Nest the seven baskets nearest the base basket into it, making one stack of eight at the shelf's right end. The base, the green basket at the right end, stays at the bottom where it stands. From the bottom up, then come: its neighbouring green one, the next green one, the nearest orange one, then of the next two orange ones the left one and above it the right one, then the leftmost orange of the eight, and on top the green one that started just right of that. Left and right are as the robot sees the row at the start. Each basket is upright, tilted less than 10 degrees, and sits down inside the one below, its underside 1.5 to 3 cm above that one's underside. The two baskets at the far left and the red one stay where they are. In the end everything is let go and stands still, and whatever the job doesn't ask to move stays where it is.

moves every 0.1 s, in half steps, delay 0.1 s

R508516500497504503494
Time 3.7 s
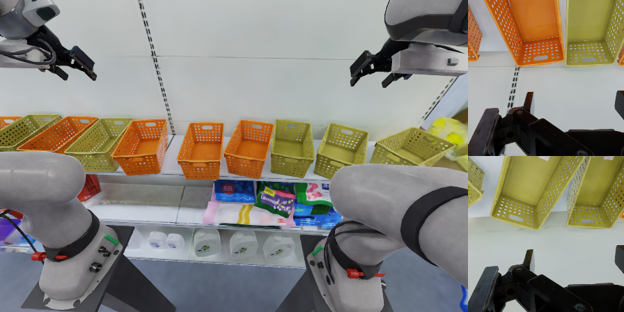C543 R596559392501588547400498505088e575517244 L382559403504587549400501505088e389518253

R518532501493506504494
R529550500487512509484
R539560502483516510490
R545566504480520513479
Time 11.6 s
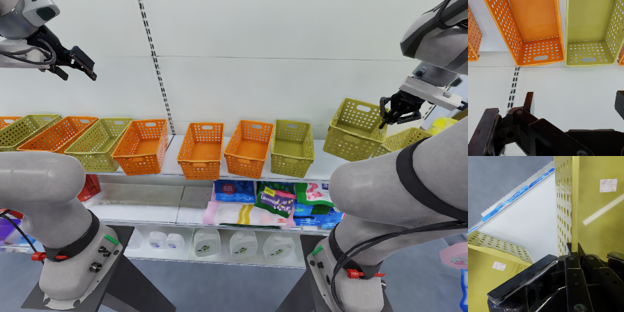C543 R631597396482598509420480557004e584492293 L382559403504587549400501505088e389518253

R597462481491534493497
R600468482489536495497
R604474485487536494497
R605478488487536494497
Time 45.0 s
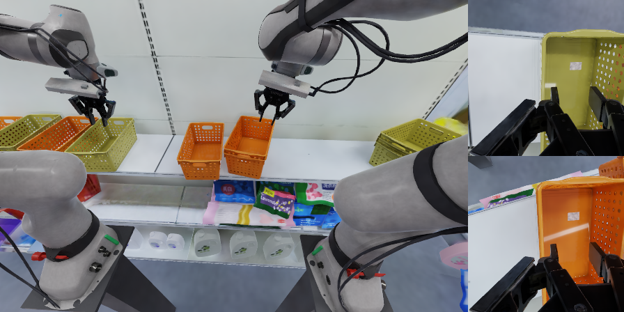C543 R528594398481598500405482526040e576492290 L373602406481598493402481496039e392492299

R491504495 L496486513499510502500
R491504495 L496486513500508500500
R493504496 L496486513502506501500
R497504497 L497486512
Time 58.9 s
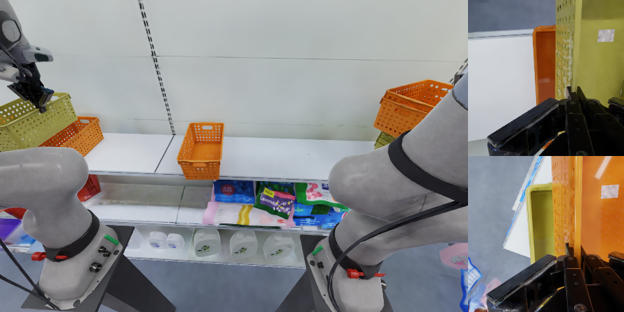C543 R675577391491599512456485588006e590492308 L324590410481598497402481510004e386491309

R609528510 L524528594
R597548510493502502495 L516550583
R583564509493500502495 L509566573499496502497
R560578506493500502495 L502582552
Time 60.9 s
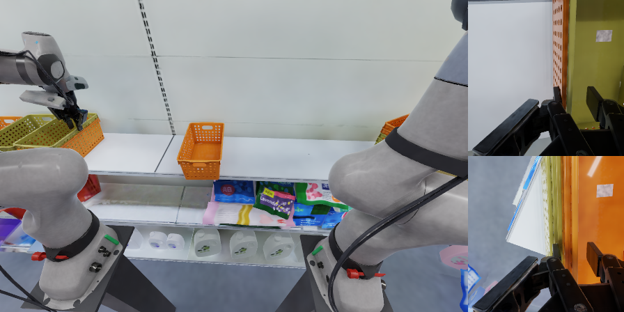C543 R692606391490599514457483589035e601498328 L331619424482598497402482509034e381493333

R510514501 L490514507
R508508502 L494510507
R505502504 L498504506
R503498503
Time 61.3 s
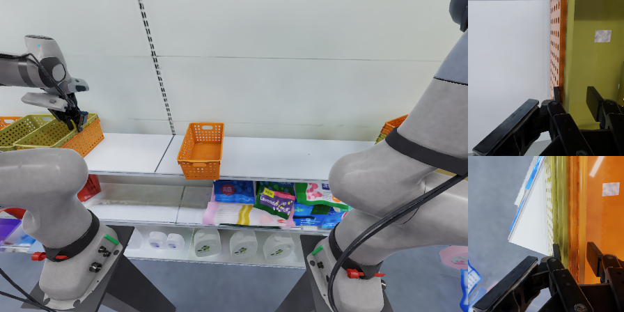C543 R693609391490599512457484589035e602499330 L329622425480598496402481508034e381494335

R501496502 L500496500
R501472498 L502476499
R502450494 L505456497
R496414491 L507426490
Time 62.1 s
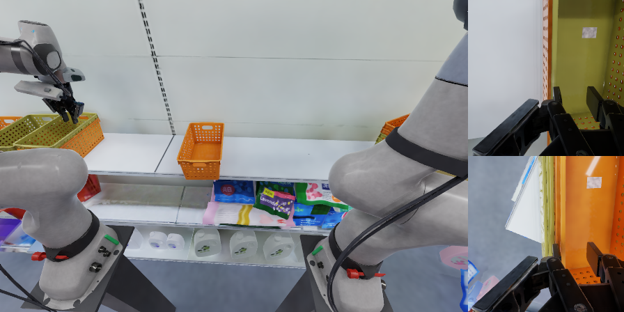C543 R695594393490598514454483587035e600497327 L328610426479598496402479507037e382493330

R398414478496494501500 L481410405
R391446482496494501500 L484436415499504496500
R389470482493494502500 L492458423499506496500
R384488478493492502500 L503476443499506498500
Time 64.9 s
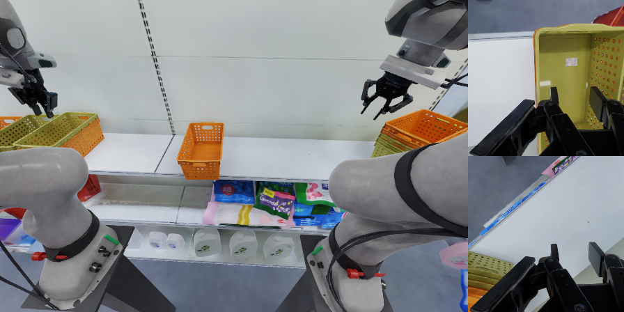C543 R612585395483598505422483561039e576493284 L324595410481598495402481509040e385491311

R404510486504492499500 L496496505
R394512485504490501500 L496496505
R411512485502492499500 L497498503
R409512483502492499500
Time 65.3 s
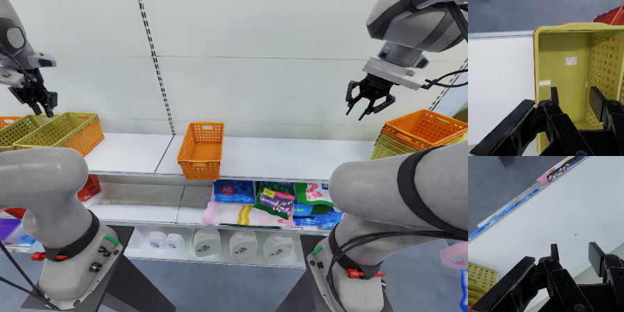C543 R599586395483598504418483554039e576494281 L323595410481598496402481508040e385491311

R407512484504490501500
R398514486504490501500
R417512483504492501500
R416512483502492499500
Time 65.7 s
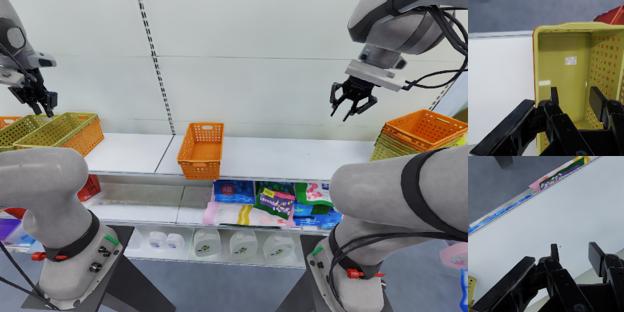C543 R586588396482598502414483548039e576495280 L323595411481598496402481508040e385491311

R411512484502492499500
R399512484504490501500
R417510483504494499500
R418512481502492499500
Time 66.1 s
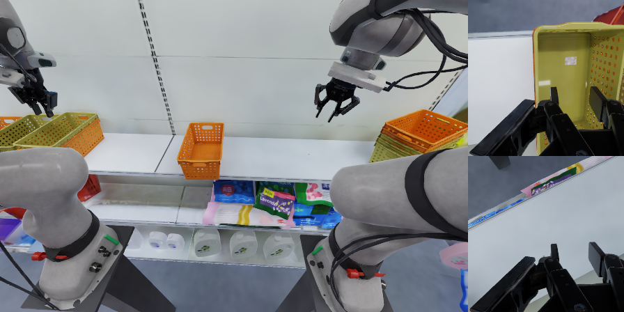C543 R576589397481598501411483542039e576495279 L323595411481598495402481508040e385491311

R416512483502492501500
R405512484502490501500
R421512484502494501500
R421516486502492499500
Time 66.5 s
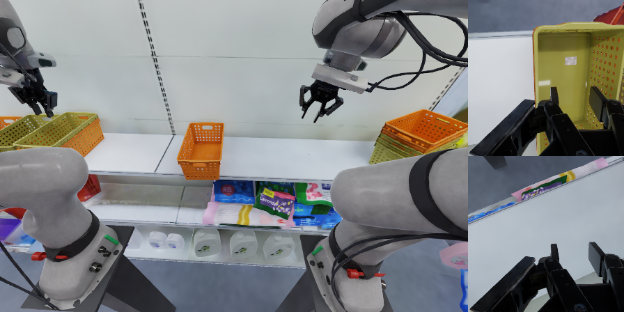C543 R562590396481598501408482534039e577495280 L323595411481598495402481508040e385491311

R418518488500492500500
R407522491500490500500
R424520491498494499500
R421522494498494499500
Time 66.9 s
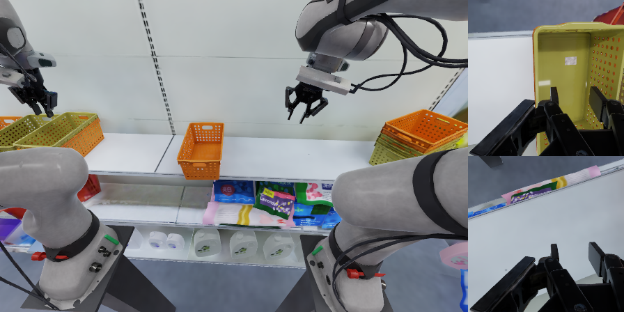C543 R550591396481598501406481528039e577494280 L323595411481598495402481508040e385491311

R418520498498492499500
R407518499498490499500
R423514499498494499500
R419514500498494499500
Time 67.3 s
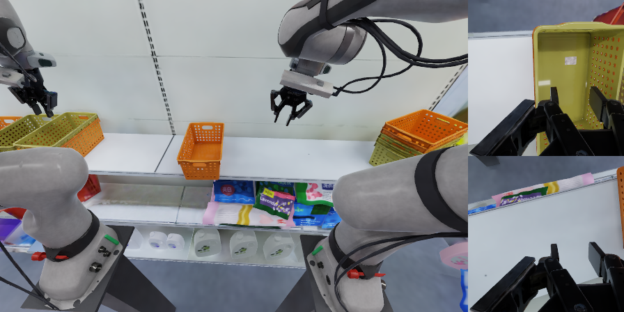C543 R538593395481598499404481521039e577493284 L323595411481598496402481508040e385491311

R415514501498494499500
R404514502498492499500
R421514501
R419514500498494499500
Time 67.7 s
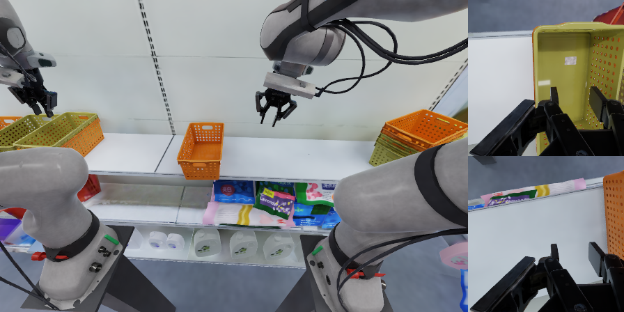C543 R527594396481598498403481515039e576492289 L323595411481598496402481508040e385491311

R415514501498494499500
R404514500498494499500
R421512499
R419514500498496499500
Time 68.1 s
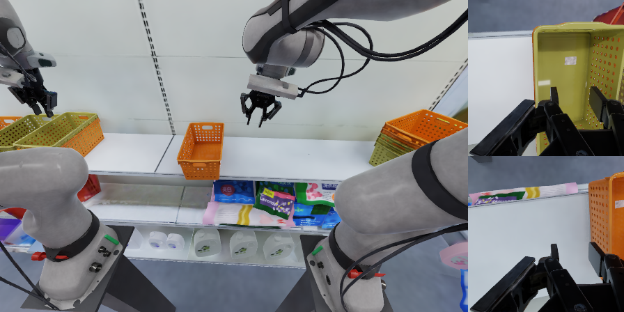C543 R515596396481598497402481510039e574491295 L323595411481598496402481508040e385491311

R416514502498496501500
R406514503498494499500
R421514499
R421514499498498499500
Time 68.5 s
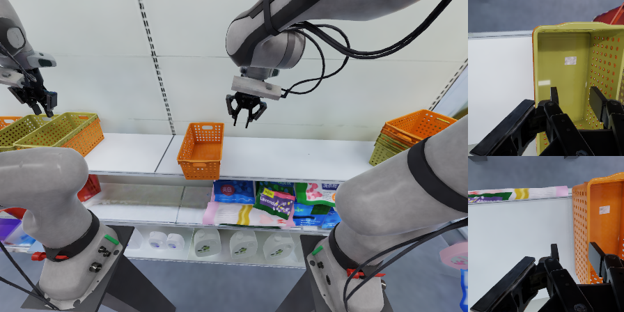C543 R503597397480598496402480505039e571491301 L323595411481598496402481508040e385491311

R431514502499498498500
R435512503
R441510502501498496500
R452510501
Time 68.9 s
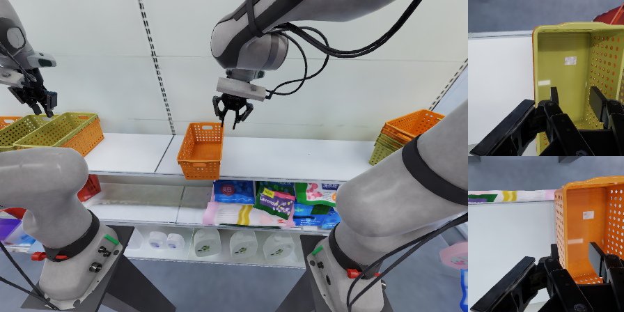C543 R492598397479598494402479503039e569491308 L323595411481598496402481508040e385491311

R464510502
R479508502502500494500
R485508502502500492500
R487506503502502492500
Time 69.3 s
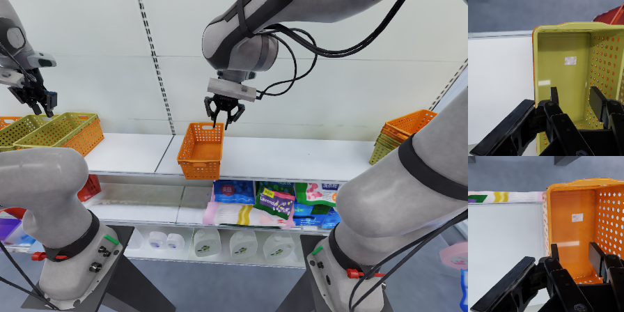C543 R486599397478597493403478501039e567492311 L323595411481598496402481508040e385491311

R485508500504502493500
R484508500504502493500
R484508500504500493500
R488508499504502493500
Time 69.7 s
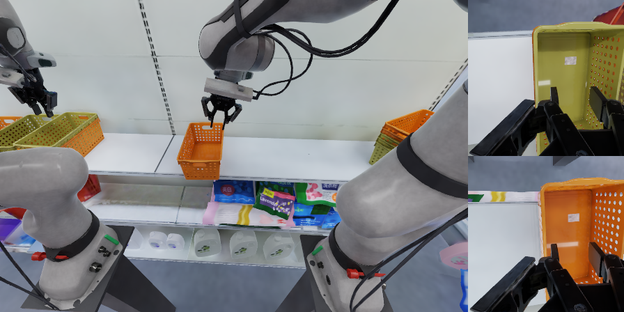C543 R484599397478597493403477500039e566492313 L323595411481598496402481508040e385491311

R494506500502502492500
R498506499502502492500
R502506501504502493500
R502506499504502493500
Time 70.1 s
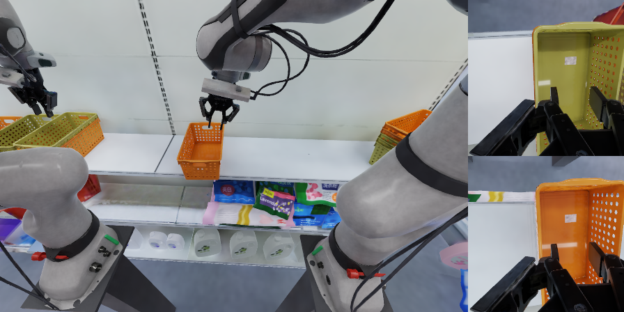C543 R482599397477597493403477500039e566492314 L323595411481598496402481508040e385491311

R505506497505502491500
R502504499504502493500
hold
hold
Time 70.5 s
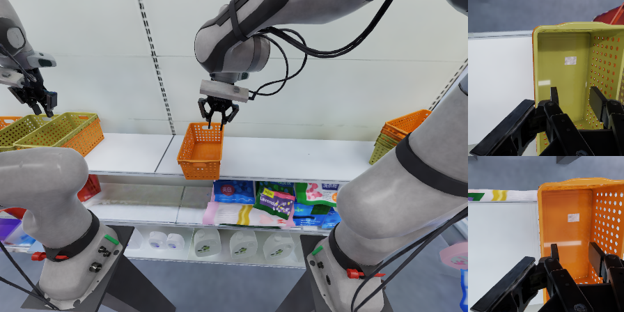C543 R482600397480598494402480500039e566492314 L323595411481598496402481508040e385491311

R505502504
R505502504
R504502501
hold
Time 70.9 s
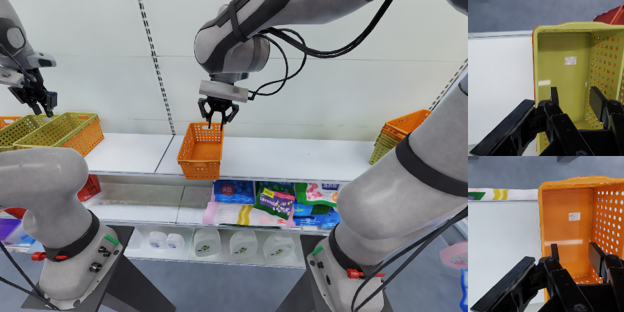C543 R482600397481598495402481500039e565492315 L323595411481598496402481508040e385491311

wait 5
R507508510 L511510513
R513516522 L519522528
R517528536 L530536542
R519536543 L534548551
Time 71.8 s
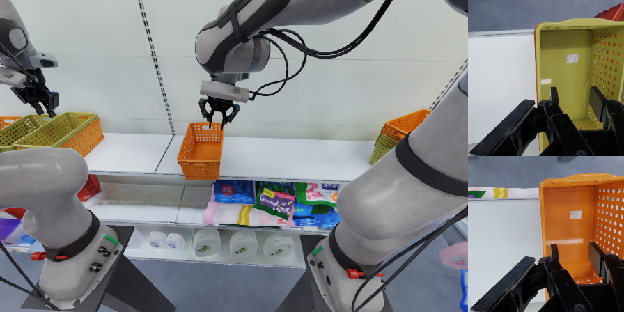C543 R483601399481598495402481501039e565492316 L325595412481598497402481510040e385491312

R518544547 L533558555
R518544549 L530562556
R513546549 L526566555
R511544549 L521568552498496501500
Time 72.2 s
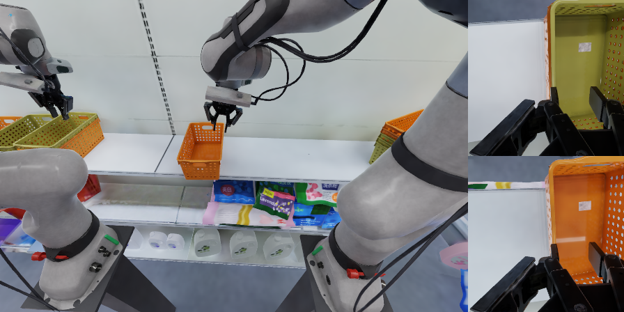C543 R486607404482598496402482502039e564493321 L330603418481598497402482511040e384491318

R508546546 L512572545
R505550541 L506576539
R499554533 L496578528
R495556526 L490582520
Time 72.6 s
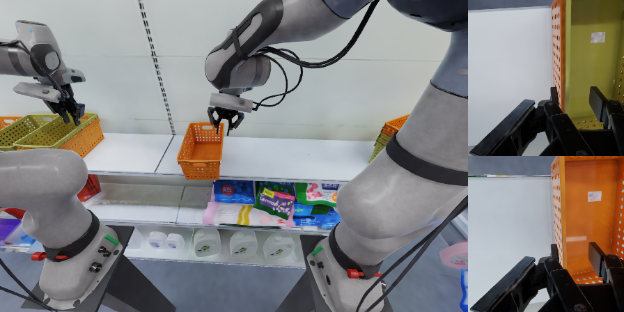C543 R488615409482598496402482502039e563495328 L332613423481598497402481512040e383492327

R491556518 L486578513
R488556513 L483576508
R487548509 L482562503500494500500
R486542506 L485548500500494500500
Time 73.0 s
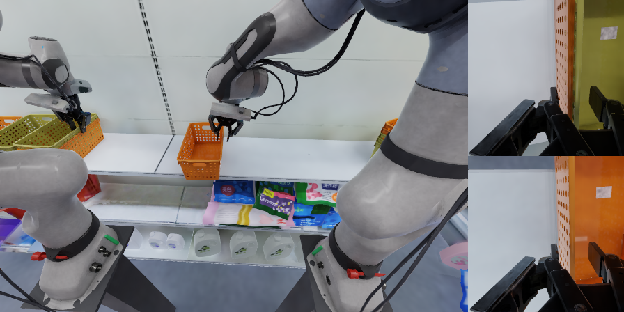C543 R487624411482598495402482502039e561498334 L331624425481598497403481512040e381494335

R486528504 L490530499
R489518503 L494518500
R491508504 L496512501
R492502506 L496512501
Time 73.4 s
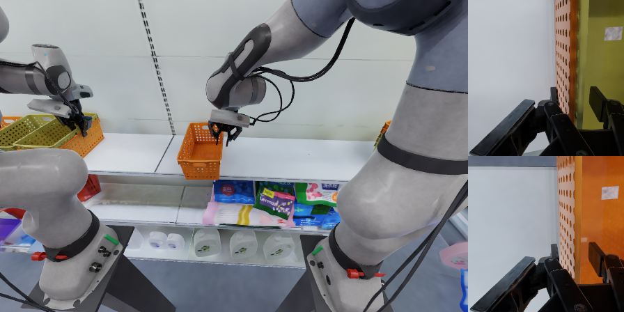C543 R486630411482598495402482502039e559500337 L330628425481598497402481512040e380495338

R494498507499498502462 L496512501500494500460
R494496507499498502462 L496512501500494500460
R494496507499498502462 L496512499500494500460
R494496507499498502478 L496512499500494500476
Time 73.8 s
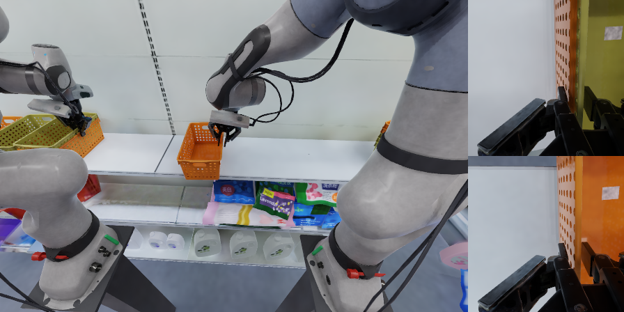C543 R486630411482598495402482501015e559500338 L330628425481598497402481512016e380495338

R494496507499498502494 L496512499500494500492
R495498505 L496512499498496499494
R497496503 L496510499498496499494
R498496501 L497510497498498499494
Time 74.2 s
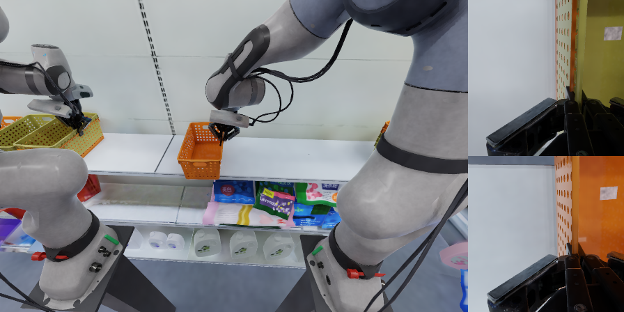C543 R485630411481598495402481501004e559500338 L330628425481598497402481510006e380495339

L499510498
L499510498
L499510498
L499510498
